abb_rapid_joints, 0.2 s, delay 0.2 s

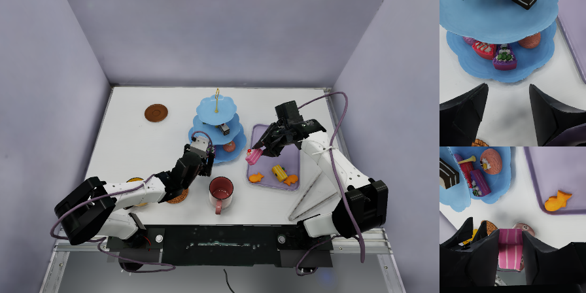R joints 19 81 69 -50 -12 58, 287 -138 168, 37 34 -87, -49 -72 -49, 30. L joints -50 77 30 22 -23 -13, 283 64 102, 84 -38 -39, -40 -92 3, 60. Camera -165 19 933, 52 -1 -86, 0 -100 2
T_ROB_R: MoveAbsJ [19.4,81.5,69.2,-49.8,-11.9,57.9], vmax, fine, tool0;
T_ROB_R: g_MoveTo 29.7;
T_ROB_L: MoveAbsJ [-49.6,77.3,29.8,22.3,-23.3,-12.7], vmax, fine, tool0;
T_ROB_L: g_MoveTo 60.1;

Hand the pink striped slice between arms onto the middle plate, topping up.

T_ROB_R: MoveAbsJ [20.0,80.0,67.2,-47.7,-13.4,64.8], vmax, fine, tool0;
T_ROB_R: g_MoveTo 0.0;
T_ROB_L: MoveAbsJ [-57.3,71.2,34.6,15.9,-22.4,-35.9], vmax, fine, tool0;
T_ROB_L: g_MoveTo 60.0;
